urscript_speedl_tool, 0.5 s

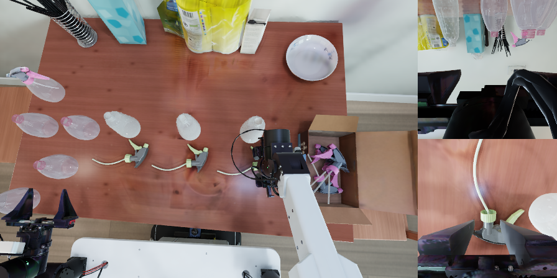R 121 669 34, -8 100 5, -8 -5 100, 43. L -458 530 -40, 3 3 100, -100 -3 3, 88. Camera 713, -6 98 19, 100 6 0

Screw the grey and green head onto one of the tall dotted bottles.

speedl(in_tool([-0.001, -0.001, 0.029, 0.00, 0.00, 0.00]), a=5) # right
rq_move(134) # right
speedl(in_tool([0.000, 0.000, 0.000, 0.00, 0.00, 0.00]), a=5) # left
rq_move(0) # left
